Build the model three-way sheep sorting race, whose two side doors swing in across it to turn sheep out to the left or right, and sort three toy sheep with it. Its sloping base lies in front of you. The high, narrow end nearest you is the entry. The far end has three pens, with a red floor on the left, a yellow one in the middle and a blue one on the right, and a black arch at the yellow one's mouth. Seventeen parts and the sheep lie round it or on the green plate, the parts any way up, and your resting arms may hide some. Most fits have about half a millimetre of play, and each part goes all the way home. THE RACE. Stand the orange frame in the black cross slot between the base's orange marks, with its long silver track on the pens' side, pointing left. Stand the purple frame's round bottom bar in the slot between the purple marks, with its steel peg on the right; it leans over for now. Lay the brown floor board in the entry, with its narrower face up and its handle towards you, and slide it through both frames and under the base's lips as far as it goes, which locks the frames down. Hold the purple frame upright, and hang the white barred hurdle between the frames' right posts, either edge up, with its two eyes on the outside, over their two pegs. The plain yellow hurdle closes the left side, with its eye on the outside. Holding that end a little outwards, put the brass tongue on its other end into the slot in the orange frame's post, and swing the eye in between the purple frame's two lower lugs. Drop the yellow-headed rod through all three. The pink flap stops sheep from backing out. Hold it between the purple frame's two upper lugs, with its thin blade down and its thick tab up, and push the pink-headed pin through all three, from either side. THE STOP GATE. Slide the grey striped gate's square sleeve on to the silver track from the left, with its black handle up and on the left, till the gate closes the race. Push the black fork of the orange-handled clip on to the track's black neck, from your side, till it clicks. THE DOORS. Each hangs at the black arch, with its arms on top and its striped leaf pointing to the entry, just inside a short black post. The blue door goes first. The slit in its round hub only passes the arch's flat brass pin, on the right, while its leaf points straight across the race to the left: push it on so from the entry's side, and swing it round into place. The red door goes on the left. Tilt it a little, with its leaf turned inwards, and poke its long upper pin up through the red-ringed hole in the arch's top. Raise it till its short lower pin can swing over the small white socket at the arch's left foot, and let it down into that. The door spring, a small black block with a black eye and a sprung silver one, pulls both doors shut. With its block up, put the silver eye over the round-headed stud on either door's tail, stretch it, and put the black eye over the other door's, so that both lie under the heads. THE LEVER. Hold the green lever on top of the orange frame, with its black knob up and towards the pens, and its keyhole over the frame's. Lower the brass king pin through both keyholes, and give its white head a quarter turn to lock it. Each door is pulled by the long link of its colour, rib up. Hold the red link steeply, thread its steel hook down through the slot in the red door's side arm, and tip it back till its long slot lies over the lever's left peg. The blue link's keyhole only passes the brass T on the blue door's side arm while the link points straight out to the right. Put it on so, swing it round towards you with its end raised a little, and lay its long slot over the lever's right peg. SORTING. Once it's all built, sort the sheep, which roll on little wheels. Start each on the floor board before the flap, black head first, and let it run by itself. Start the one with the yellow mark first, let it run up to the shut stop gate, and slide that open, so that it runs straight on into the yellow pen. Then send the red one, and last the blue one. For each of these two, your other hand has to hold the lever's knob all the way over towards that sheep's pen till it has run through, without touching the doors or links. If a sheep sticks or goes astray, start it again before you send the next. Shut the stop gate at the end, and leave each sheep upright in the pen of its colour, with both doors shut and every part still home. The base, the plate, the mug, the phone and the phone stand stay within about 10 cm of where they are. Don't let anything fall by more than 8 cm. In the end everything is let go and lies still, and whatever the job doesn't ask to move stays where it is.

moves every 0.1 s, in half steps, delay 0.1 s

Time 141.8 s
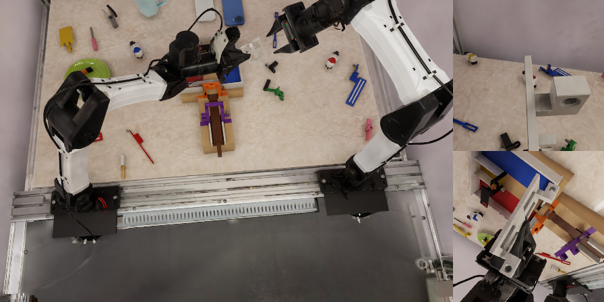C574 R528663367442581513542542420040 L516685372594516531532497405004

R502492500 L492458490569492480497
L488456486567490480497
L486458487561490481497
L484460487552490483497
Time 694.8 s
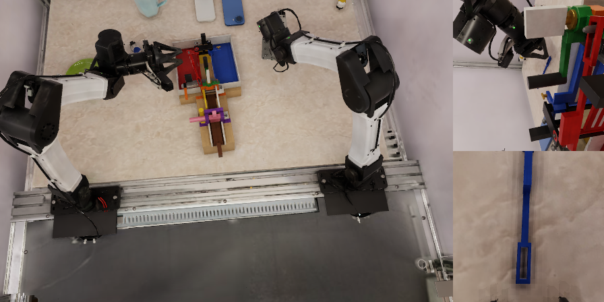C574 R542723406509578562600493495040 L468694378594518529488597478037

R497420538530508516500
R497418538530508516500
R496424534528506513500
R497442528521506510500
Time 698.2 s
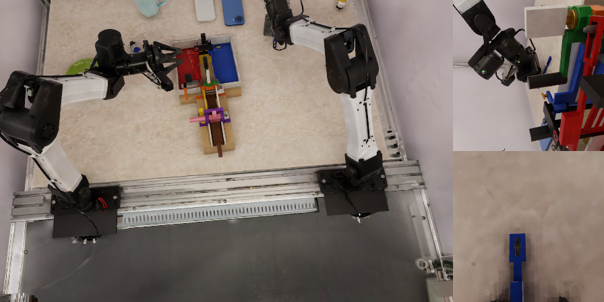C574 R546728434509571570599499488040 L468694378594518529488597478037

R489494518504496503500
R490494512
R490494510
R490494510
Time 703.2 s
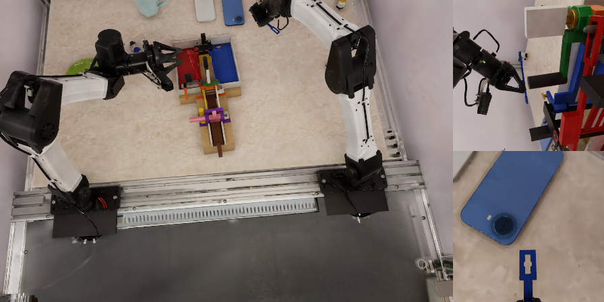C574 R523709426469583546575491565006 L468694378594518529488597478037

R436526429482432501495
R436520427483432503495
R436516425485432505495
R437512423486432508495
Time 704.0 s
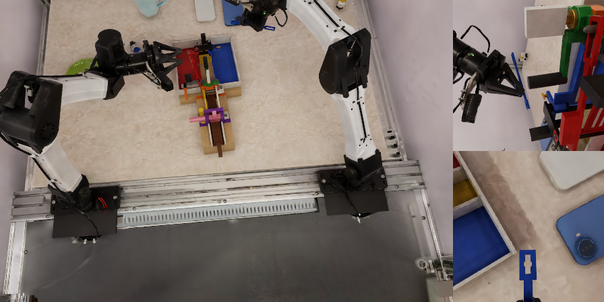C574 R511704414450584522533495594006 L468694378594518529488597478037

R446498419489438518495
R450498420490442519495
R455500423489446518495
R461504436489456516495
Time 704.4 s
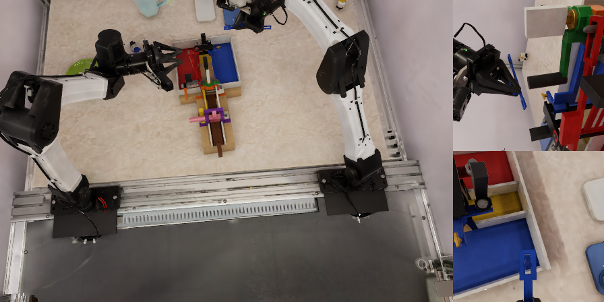C574 R506700407441580509509495599006 L468694378594518529488597478037

R463500444491462517495
R467506449491466517495
R468510451489470514495
R468514453490474512495
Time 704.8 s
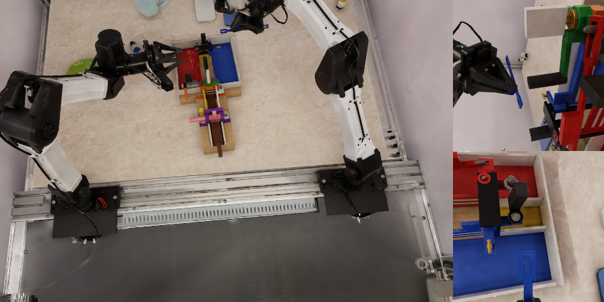C574 R504697403436577501494493600006 L468694378594518529488597478037

R469518458490476512495
R473528458488480510495
R479534460484484507495
R483540460483488505495
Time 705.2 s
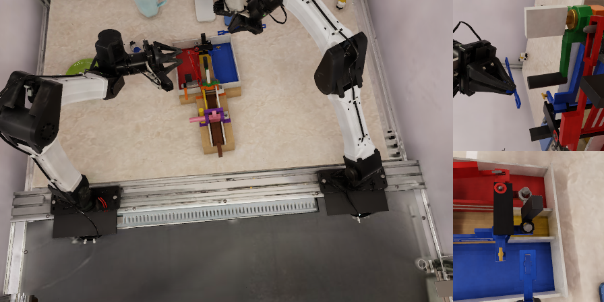C574 R502696401435576499488491599006 L468694378594518529488597478037

R484536465485490505495
R483528468486490508495
R481516472488490508495
R480506474490490510495
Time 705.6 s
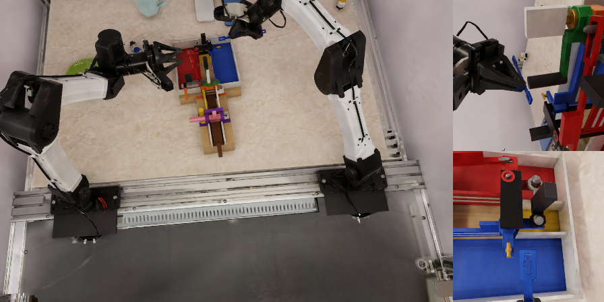C574 R503701400436577496487495599006 L468694378594518529488597478037

R480504474490492508495
R480506474490492508495
R482506476490492508495
R487508481493494507495
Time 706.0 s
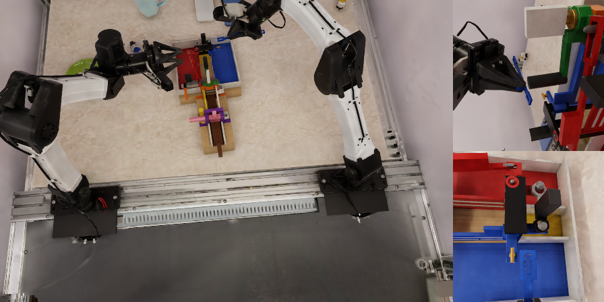C574 R501700398434575494486496599006 L468694378594518529488597478037

R494506489495496503495
R501508496
hold
hold
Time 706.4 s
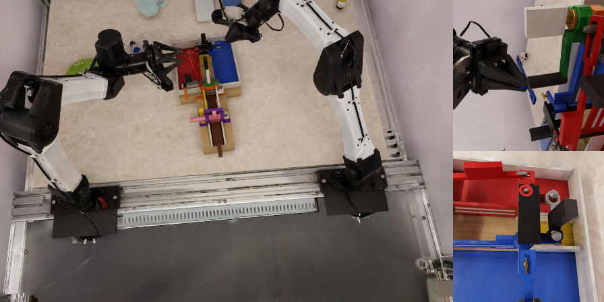C574 R500701396433573490483498599006 L468694378594518529488597478037

hold
R502504502
R502506500498502498495
R502508500
R502510500499502496495
R500514498
R500514498497502493495
R500518498497502493495
R500516498497502493495
R500516498497502493495
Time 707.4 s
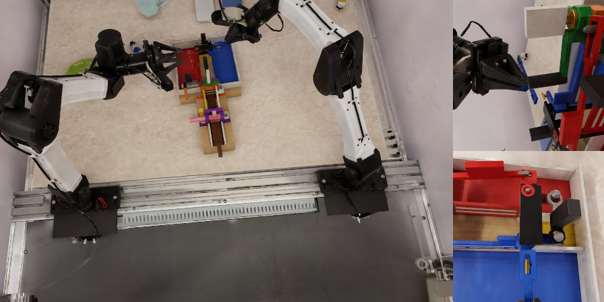C574 R500701396433573489483499598006 L468694378594518529488597478037

R502516500497502493495
R502516500497502493495
R504516501499502494495
R504516501499502494495
R504512501499502494495
R504512501499502494495
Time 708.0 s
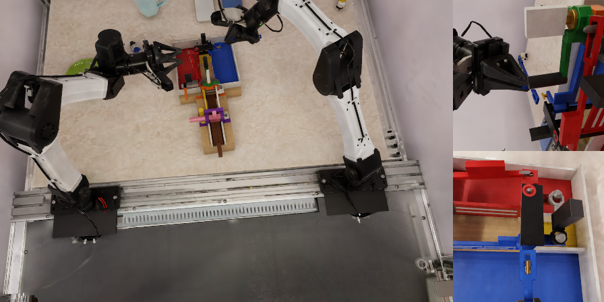C574 R500702396433574489483499598006 L468694378594518529488597478037

R504510501
R502504502
R500496502
R500494502
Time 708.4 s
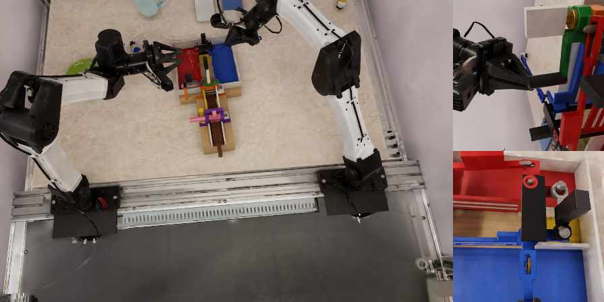C574 R500704395435575489483500599006 L468694378594518529488597478037

R500494502
R500494502
R500494502
hold
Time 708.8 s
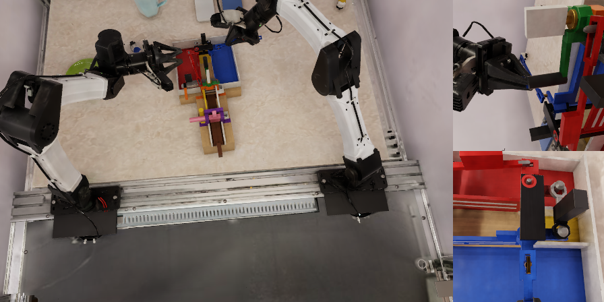C574 R500704396435575489483499599006 L468694378594518529488597478037

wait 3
R498502500
hold
R500502500
R498504500
R498504500
R498504500
R498506500
R498508500
R498508500
R500510498
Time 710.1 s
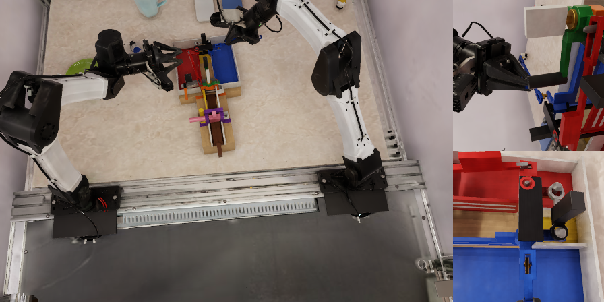C574 R500703396435575490483499599006 L468694378594518529488597478037

R501512496
R501512496
R501508496
R500506498
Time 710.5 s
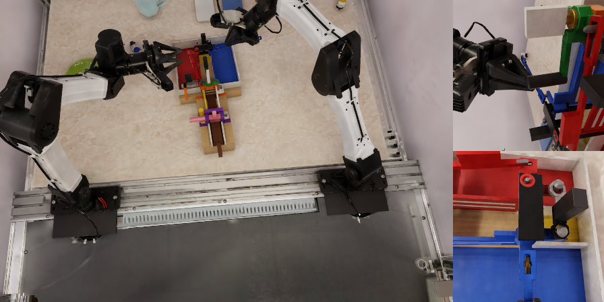C574 R500704396435575489483500599006 L468694378594518529488597478037

R502506498
R502506498
R502508498500500502495
R504508499
R506508501
R506506503
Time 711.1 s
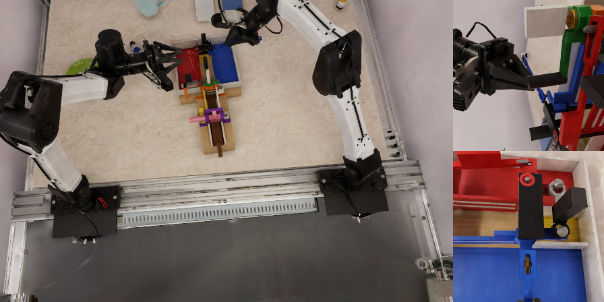C574 R500705396434574489484501599006 L468694378594518529488597478037

R506504503502500500495
R506504503
R505504505
R507504505502502500495
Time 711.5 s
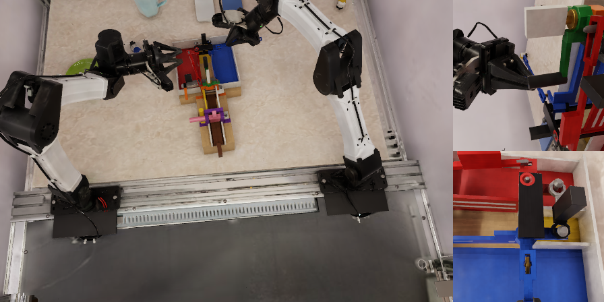C574 R500705396433573488484501599006 L468694378594518529488597478037

R507504505
R505504505
R505504505502502500495
R503504505500502502495
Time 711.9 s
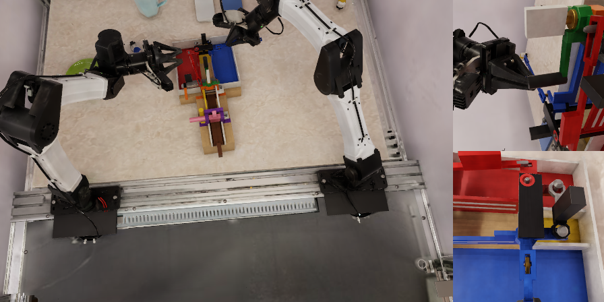C574 R500705396432572488484501599006 L468694378594518529488597478037

R506508503
R506508501498502502495
R506508501
R504508501
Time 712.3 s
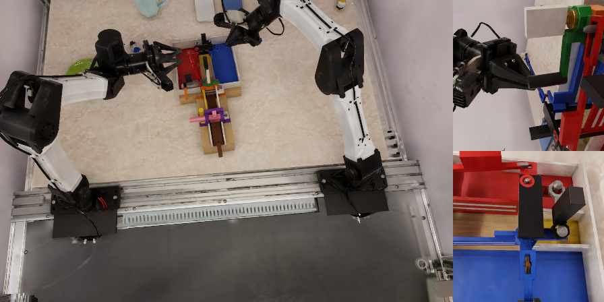C574 R500705396430570487483501599006 L468694378594518529488597478037

R504508501496504497495
R504508501
R504508501
R504508501
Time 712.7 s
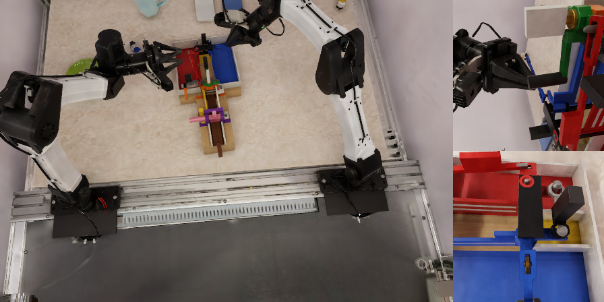C574 R500705396430570487484502599006 L468694378594518529488597478037

R504508501
R504508501496500497495
R502504500
hold
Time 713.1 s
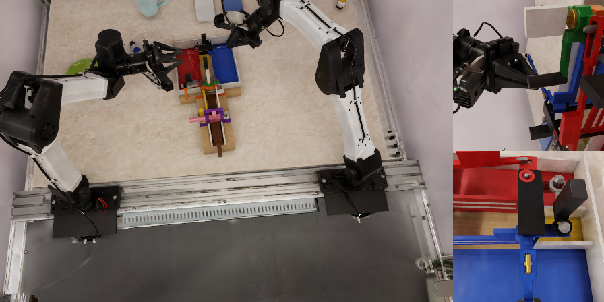C574 R501707396431571487485503599006 L468694378594518529488597478037

R500500500494500501495
R498500498494500501495
R498500498494500501495
R498502500493500503495
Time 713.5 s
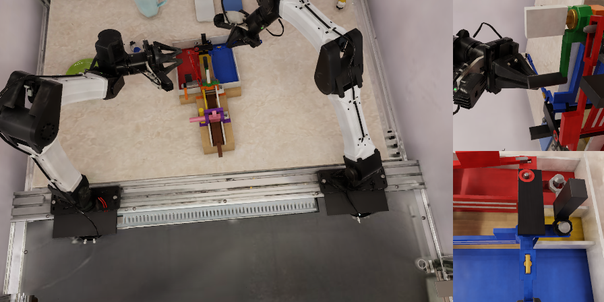C574 R501707396431571486485504599006 L468694378594518529488597478037

R498502500493500503495
R498502500495500503495
hold
hold
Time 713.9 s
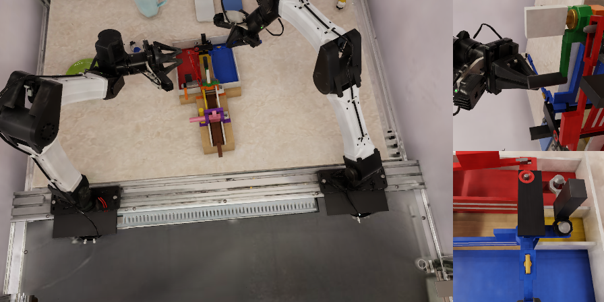C574 R500707396431571485485506599006 L468694378594518529488597478037

hold
L514492490487490502500
L530486483473480503500
L539470466461470501500
L546452449455464500500
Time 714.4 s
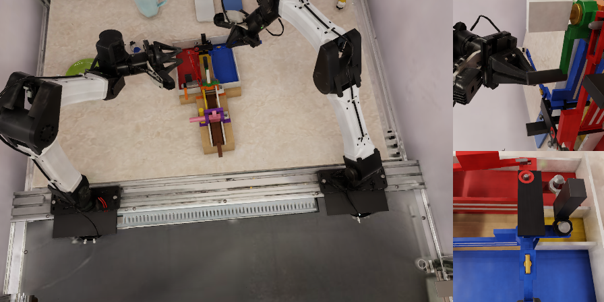C574 R500707396430570485485507599006 L470693377592522534489595470037

L535454443454458496500
R500500500500502502495 L522466447452452495500
L510496445448450493500
L507516442447448492500
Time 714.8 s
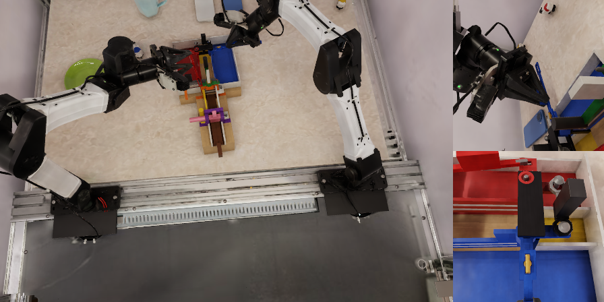C574 R500707396430569484485507599006 L476684368587525543497589455037

R500500500500504498495 L497536438449448491500
R500498502503504496495 L490542441454446487500
R501498506503506496495 L481542448462450487500
R499496506505506497495 L479536458470456486500
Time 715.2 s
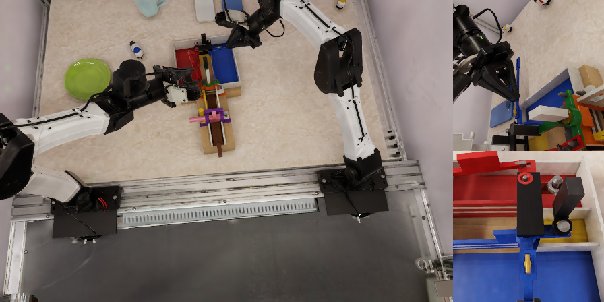C574 R500707396428567483486510599006 L478689357577534553510576436037

R499494506505506497495 L480522466480464488500
R499494508507504497495 L486508479488472488500
R499494506505506497495 L491492492496482489500
R499496504505510497495 L496484501500488490500
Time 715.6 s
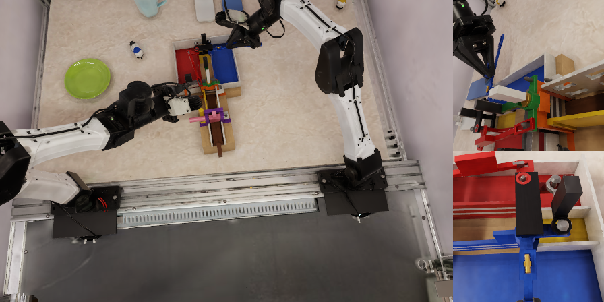C574 R501707396428567484488511599006 L475696350569540560523567429037

R500496502505510497495 L499482504503492492500
R498496500505510495495 L502480500505496493500
R498496500503508494495 L504480499505498493500
R498496502503508494495 L507480497505500493500
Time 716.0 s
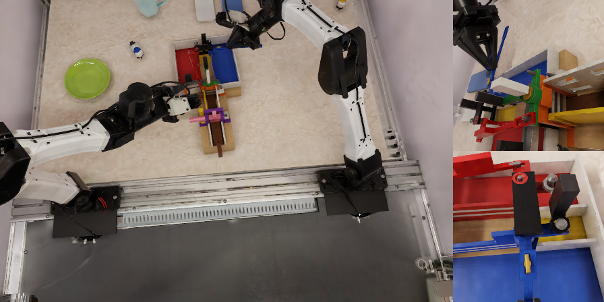C574 R501707395427567487492511599006 L474696351567540562525567430037

R498496502503508496495 L507482497505500495500
R498496502503506496495 L505486497
R495494503505508497495 L502492498
R495494503505508495495
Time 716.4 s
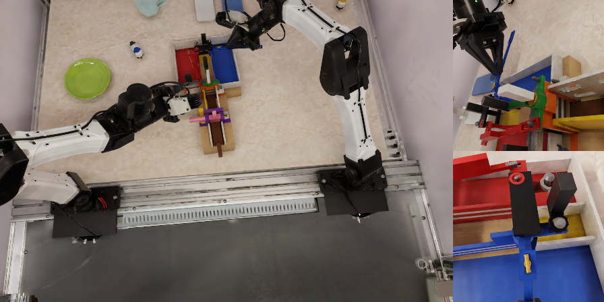C574 R501707395427567489496512599006 L475694351568537563527567431037

R495494503505512495495
R495494503505514495495
R495494503505516495495 L500504500
R495494503503518496495
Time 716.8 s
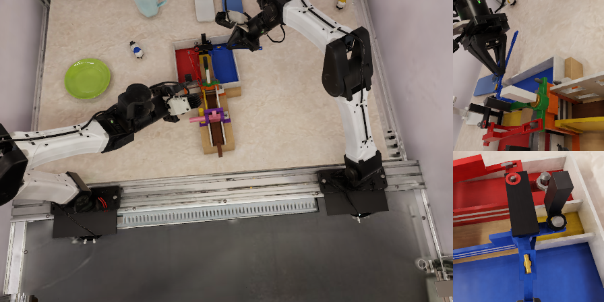C574 R501707395427568492501512599006 L475693351568537563527568432037

R495494503503520496495
R496494501501520496495
R495494503503522494495
R495494505501522494495
